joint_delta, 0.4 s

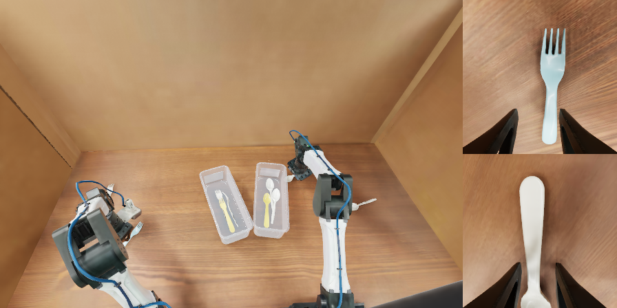R joints -2 146 123 -51 6 59, 552 -301 18, 26 -12 -96, -87 -47 -18, 33. L joints 33 110 68 -46 0 64, 284 440 39, 4 3 -100, -50 -86 -4, 42. Camera -66 52 891, 66 -4 -75, -5 -100 1

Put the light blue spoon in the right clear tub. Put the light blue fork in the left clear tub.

R498516510513500491501 L502540479520498502500
